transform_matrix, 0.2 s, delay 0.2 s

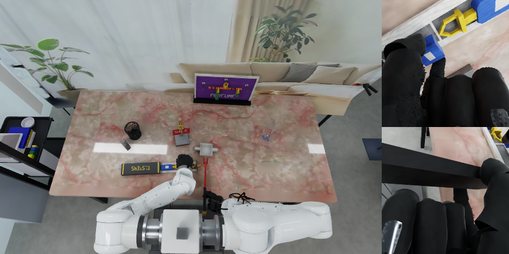R 197 -100 74, 75 65 -13, 23 -7 97, 24, tips 2 -135 190, 11 -162 183, -26 -133 97, -14 -131 88, 7 -125 77. L 366 14 40, 0 10 -99, 98 20 2, 26, tips -43 131 193, -34 153 185, -41 124 94, -31 125 85, -12 122 85. Camera -35 -34 1326, 45 1 -89, 2 -100 0
right matrix: -0.622 0.232 0.748 0.197 0.757 -0.066 0.650 -0.100 0.200 0.970 -0.135 0.074; gripper: 0.024; thumb: 0.002 -0.135 0.190; index: 0.011 -0.162 0.183; middle: -0.026 -0.133 0.097; ring: -0.014 -0.131 0.088; little: 0.007 -0.125 0.077
left matrix: -0.202 0.979 -0.004 0.366 0.974 0.201 0.102 0.014 0.101 0.017 -0.995 0.040; gripper: 0.026; thumb: -0.043 0.131 0.193; index: -0.034 0.153 0.185; middle: -0.041 0.124 0.094; ring: -0.031 0.125 0.085; little: -0.012 0.122 0.085

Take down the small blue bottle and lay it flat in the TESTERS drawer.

right matrix: -0.623 0.231 0.748 0.202 0.757 -0.064 0.650 -0.100 0.198 0.971 -0.135 0.068; gripper: 0.000; thumb: 0.001 -0.136 0.190; index: 0.010 -0.163 0.183
left matrix: -0.205 0.979 -0.008 0.366 0.973 0.205 0.102 0.014 0.101 0.013 -0.995 0.032; gripper: 0.000
